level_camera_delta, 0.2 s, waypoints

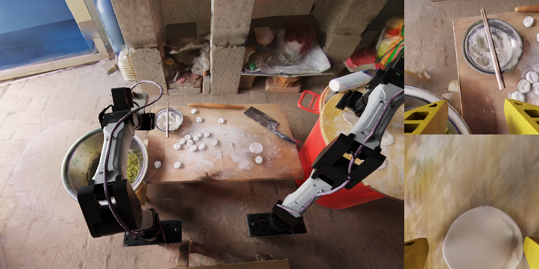R 532 584 461, 26 91 32, 77 1 -64, 80. L -229 648 490, 5 78 63, 100 0 -8, 48. Camera 852, -1 84 54, 100 1 0

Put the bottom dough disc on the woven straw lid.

R495480498502501497501 L500500500500500500501
